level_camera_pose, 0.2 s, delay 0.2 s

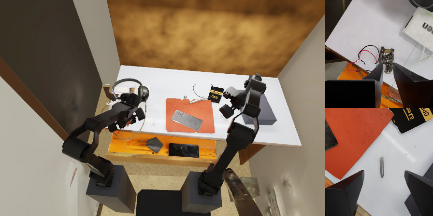R 372 823 549, -16 96 22, 79 -1 61, 61. L -168 885 498, -16 92 35, 89 -1 45, 15. Camera 917, 2 83 56, 100 -3 0
R593706387484596522579499561061 L458721375484592535589499545015

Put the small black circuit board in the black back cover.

R593706387484596522579499561060 L457721376484592535589499545000
